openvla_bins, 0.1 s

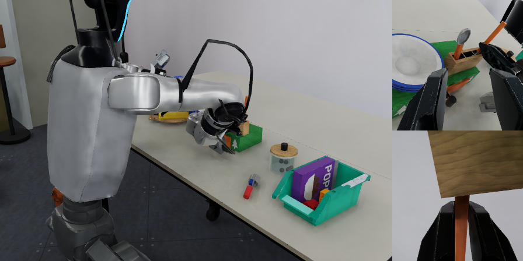R 127 -41 1158, 71 -20 67, -68 -42 60, 9. L -30 -123 1201, 97 22 4, 6 -8 -99, 33. Camera 526, 0 -92 -40

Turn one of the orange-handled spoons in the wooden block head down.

129 129 128 127 129 129 0 128 128 128 128 128 128 102
